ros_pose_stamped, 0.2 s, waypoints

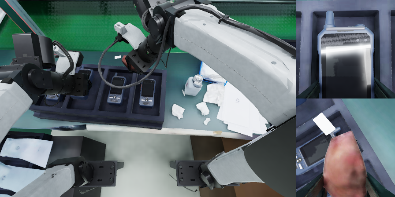R 335 38 165, 19 47 -86, 82 -56 -12, 42. L 289 229 116, 47 -4 -88, -9 -100 0, 54. Camera 47 -3 546, 40 -1 -92, 0 -100 1
right_pose: {position: {x: 0.3346, y: 0.0382, z: 0.1650}, orientation: {x: -0.862, y: -0.435, z: -0.199, w: 0.170}}
right_gripper: {position: 0.0422}
left_pose: {position: {x: 0.2892, y: 0.2286, z: 0.1161}, orientation: {x: 0.969, y: -0.042, z: 0.245, w: 0.010}}
left_gripper: {position: 0.0542}

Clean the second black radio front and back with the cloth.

right_pose: {position: {x: 0.3319, y: 0.0365, z: 0.1565}, orientation: {x: -0.864, y: -0.437, z: -0.190, w: 0.165}}
right_gripper: {position: 0.0000}
left_pose: {position: {x: 0.2888, y: 0.2285, z: 0.1160}, orientation: {x: 0.969, y: -0.041, z: 0.243, w: 0.010}}
left_gripper: {position: 0.0134}
